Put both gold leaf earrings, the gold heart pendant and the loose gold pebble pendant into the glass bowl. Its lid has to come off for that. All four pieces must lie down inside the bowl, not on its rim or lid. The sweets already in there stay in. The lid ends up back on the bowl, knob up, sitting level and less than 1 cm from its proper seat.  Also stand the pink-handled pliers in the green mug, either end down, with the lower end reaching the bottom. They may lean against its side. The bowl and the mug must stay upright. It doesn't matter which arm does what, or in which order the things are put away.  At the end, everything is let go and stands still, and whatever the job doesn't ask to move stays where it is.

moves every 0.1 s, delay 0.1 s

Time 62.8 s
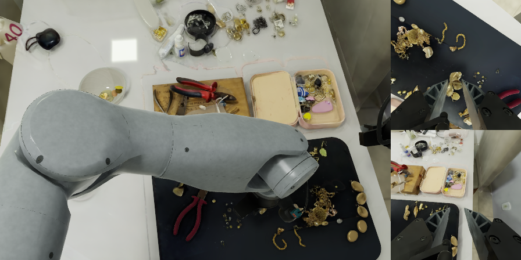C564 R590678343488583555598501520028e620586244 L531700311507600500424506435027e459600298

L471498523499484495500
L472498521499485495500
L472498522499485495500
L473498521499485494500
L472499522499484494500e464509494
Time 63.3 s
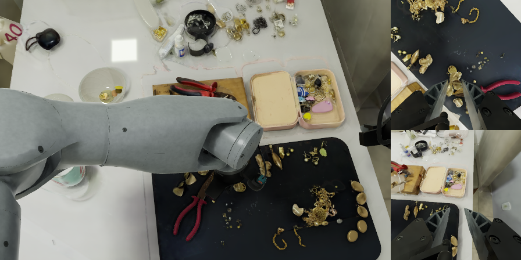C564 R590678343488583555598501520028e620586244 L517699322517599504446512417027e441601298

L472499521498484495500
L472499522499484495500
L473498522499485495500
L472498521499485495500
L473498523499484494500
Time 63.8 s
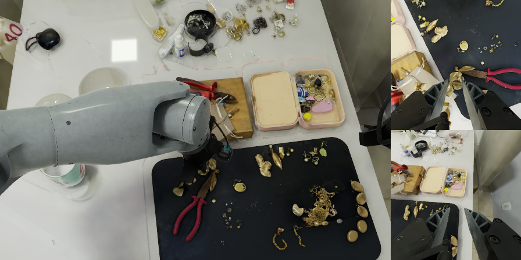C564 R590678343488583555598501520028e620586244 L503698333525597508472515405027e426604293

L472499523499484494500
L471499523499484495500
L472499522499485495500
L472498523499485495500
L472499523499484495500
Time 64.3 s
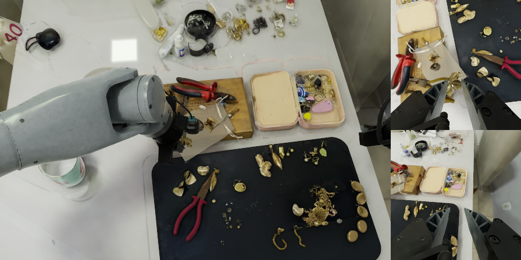C564 R590678343488583555598501520028e620586244 L489697344531594515500516401027e416607288

L472499523500484494500
L471499522499484494500
L471499523499485495500
L472498524500485495500
L472498522499484495500
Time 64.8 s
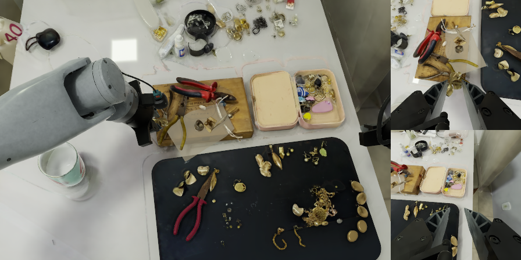C564 R590678343488583555598501520028e620586244 L476696356535590524529514405027e410609283

L471499522499484495500
L472499523499485495500
L472499523499485494500
L472498523500484494500e496510493
L471499523500484495500e498510494
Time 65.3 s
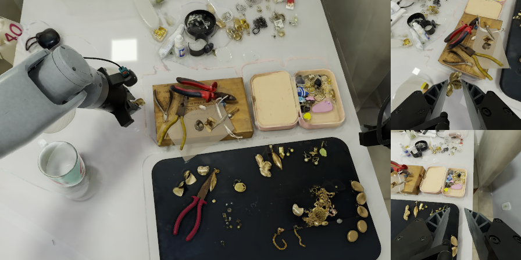C564 R590678343488583555598501520028e620586244 L462695367536587534555509417027e408612280

L472499522499485495500
L472499522499485495500
L474501522499484494500
L476504520499484494500
L486504512499490496500
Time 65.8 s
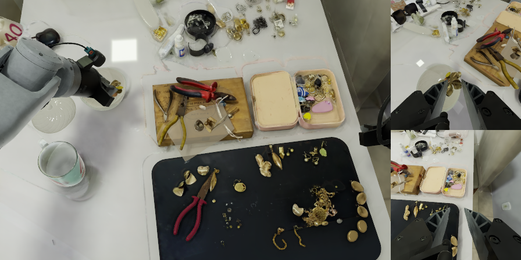C564 R590678343488583555598501520028e620586244 L447695378534584543576502436027e409615280

L492510507500495498500
L493514507500496498500
L492515505499496499500
L496512503
L500511501
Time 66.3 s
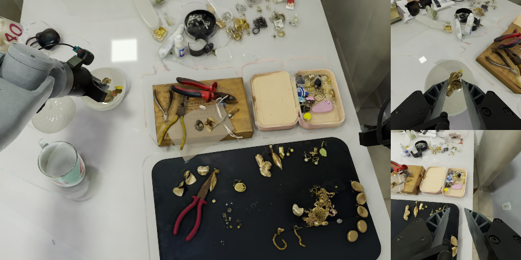C564 R590678343488583555598501520028e620586244 L443700382533583545581500441027e412618281

L500510500
L500510499
L500509499
L500509498
L500508498
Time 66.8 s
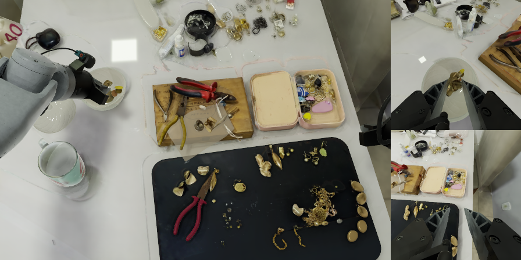C564 R590678343488583555598501520028e620586244 L443704382533583546581500441027e415620282

L500507499
L500504499500501500514
L501502499500501500511
L500501498499500500506
L500501498
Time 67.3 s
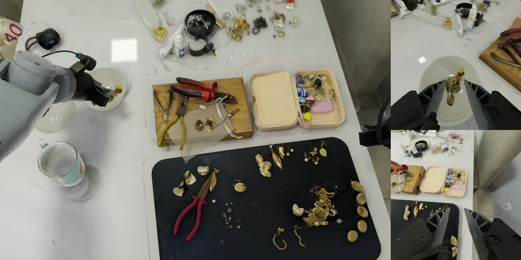C564 R590678343488583555598501520028e620586244 L443706382533583545581500441037e415620282

hold
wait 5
L501481500
L501462500
L511460498502505501495
L521471492502509503495
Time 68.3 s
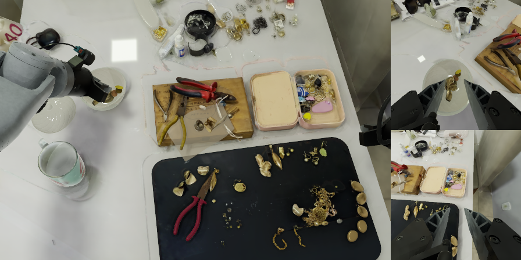C564 R590678343488583555598501520028e620586244 L445696380534583544579500439036e411617281

L525487487501514505494
L523495488501516506500
L524498488501517507500
L530498486501518507500
L532498485501518507500
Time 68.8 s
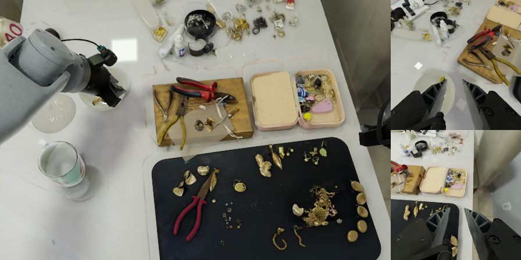C564 R590678343488583555598501520028e620586244 L458692374535587534559508419030e411612283

L533499485501518506500
L534499485501518506500
L533499484501517506500
L533498484501517506500
L533499484501518506500
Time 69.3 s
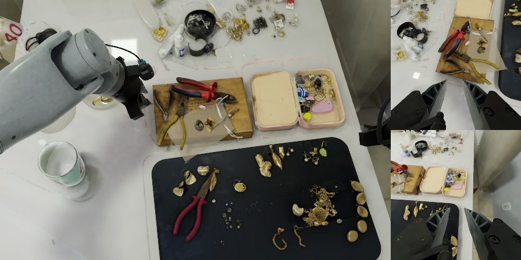C564 R590678343488583555598501520028e620586244 L475692366534591523530513405030e417608288

L533499484501518506500
L533499484501517507500
L533499485501517507500
L534499484501518506500
L532499485501518506500e525498509
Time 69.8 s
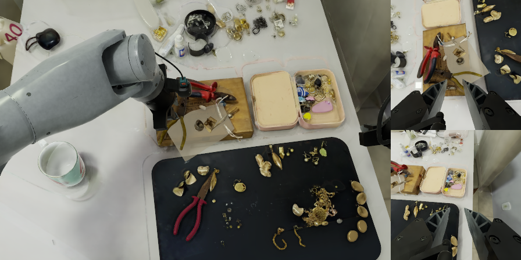C564 R590678343488583555598501520028e620586244 L492692358529595514497515401030e427605293

L532499485501517506500e526499508
L534499485500517505500
L533499485500517506500
L531499486501517507500
L532499485502517507500
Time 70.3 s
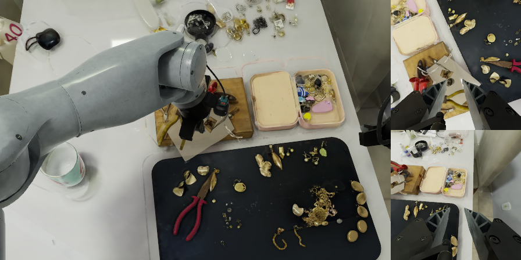C564 R590678343488583555598501520028e620586244 L508692350521598505465512407030e441603297

L532499485501517506500
L533500485501518506500
L532501487501518507500
L532503485501518507500
L528505487502516506500
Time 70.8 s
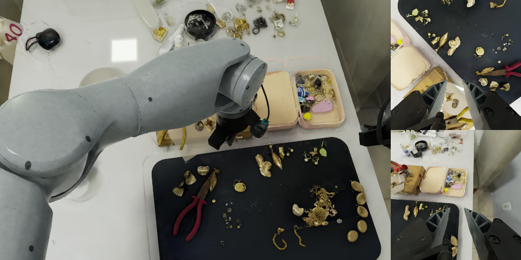C564 R590678343488583555598501520028e620586244 L524693342510600501436507423030e459602298

L523506489501513505500
L519506491500510504500
L511504496500505502500
L508504496500504501500
L507506497501505502500
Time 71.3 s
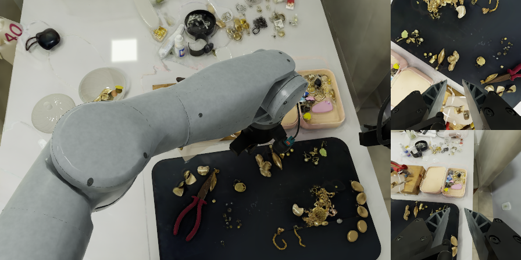C564 R590678343488583555598501520028e620586244 L532695339504600500425503434030e472603296

L509506495501506502500
L508505495500505501500
L506504497500503501500
L506504498500503502500
L506504497500504502500
